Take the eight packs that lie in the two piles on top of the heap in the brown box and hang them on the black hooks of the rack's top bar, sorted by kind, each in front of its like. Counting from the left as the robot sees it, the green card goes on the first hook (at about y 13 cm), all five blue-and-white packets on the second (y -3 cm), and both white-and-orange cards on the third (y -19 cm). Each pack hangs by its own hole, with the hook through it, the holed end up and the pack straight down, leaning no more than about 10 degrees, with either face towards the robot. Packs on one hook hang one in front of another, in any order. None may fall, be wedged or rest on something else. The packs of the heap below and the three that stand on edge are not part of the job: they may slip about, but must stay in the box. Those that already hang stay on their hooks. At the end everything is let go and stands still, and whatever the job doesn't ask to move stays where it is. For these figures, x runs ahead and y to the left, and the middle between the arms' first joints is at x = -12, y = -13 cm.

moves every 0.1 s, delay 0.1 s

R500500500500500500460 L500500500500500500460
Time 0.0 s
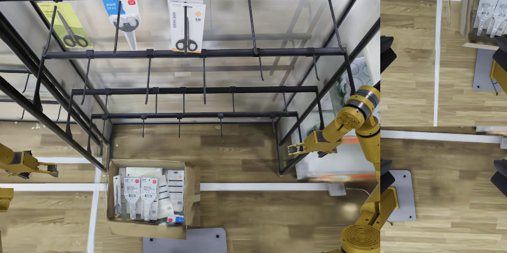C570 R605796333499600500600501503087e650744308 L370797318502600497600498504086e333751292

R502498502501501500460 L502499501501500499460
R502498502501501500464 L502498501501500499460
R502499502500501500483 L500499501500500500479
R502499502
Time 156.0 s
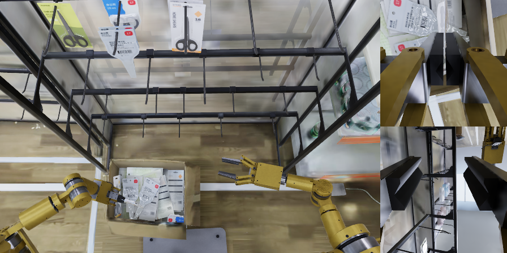C570 R531822332406520527472497404044e633788242 L429879314523597497467505406002e357781269

L537485561510513508499e551487548
L524486540507508505499e533488530
L511492518503503502499e514494512
L503497505
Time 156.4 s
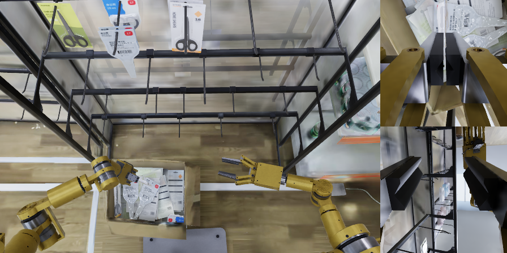C570 R531822332406520527472497404044e633788242 L440875331516599505455511412002e372778283

hold
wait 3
L500501500
L500502500
L499503500500500499499
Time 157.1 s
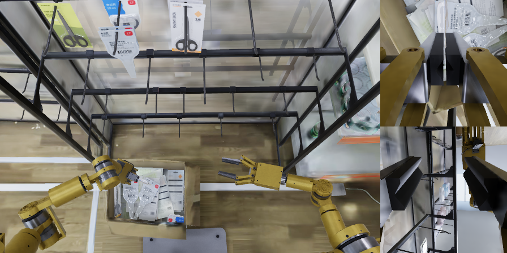C570 R531822332406520527472497404044e633788242 L440875331515599504455511411002e373778284

L500503500
L499503500
L499502500
L500502500
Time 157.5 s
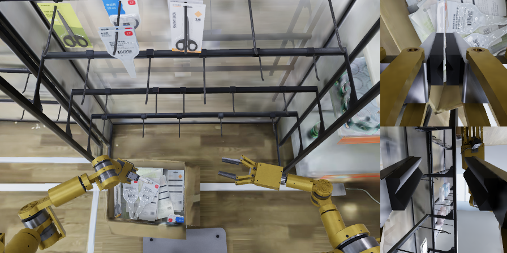C570 R531822332406520527472497404044e633788242 L440876332516599505455512412002e373778284

L500503499500501499499
L500503499
L498503499
L499503500
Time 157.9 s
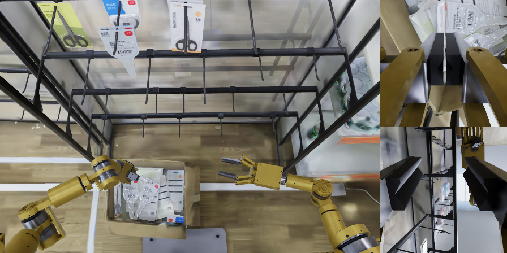C570 R531822332406520527472497404044e633788242 L440877332517598505454513412002e373778283

L499502500
L500502500
L500503500
L499503499
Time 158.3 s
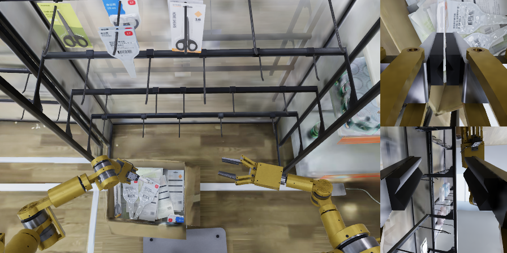C570 R531822332406520527472497404044e633788242 L440877333517598505454513412002e373778283

L500503499
L500503500
L500503500
L500503499
